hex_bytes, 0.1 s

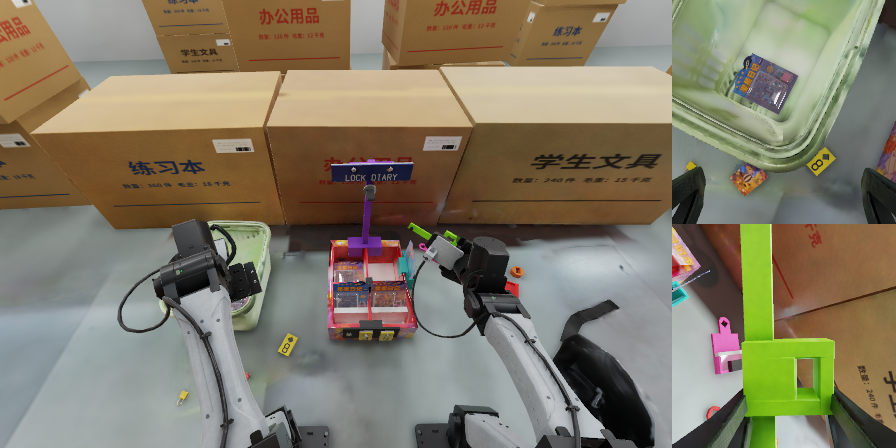R 295 582 455, 8 40 91, 44 -83 33, 48. L -248 549 315, -18 89 41, 92 0 40, 95. Camera 822, -2 73 68, 100 2 0

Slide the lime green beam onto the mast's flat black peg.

8A68007E67E08727A2A00800800800800800800060
